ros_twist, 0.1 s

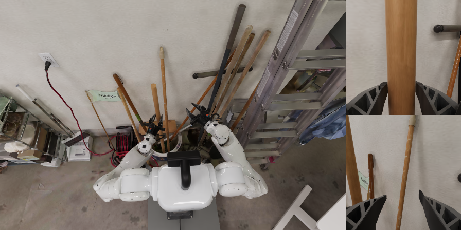R 449 -88 1021, 81 58 -11, 58 -81 0, 49. L 494 114 869, 93 -37 1, -37 -93 -1, 35. Camera -143 42 2003, 49 -2 -87, -6 -100 -1

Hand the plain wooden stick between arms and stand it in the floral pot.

right_twist: {linear: {x: 0.000, y: -0.009, z: -0.005}, angular: {x: 0.00, y: 0.00, z: 0.00}}
right_gripper: {position: 0.049}
left_twist: {linear: {x: -0.001, y: 0.003, z: -0.032}, angular: {x: 0.00, y: 0.00, z: 0.00}}
left_gripper: {position: 0.000}
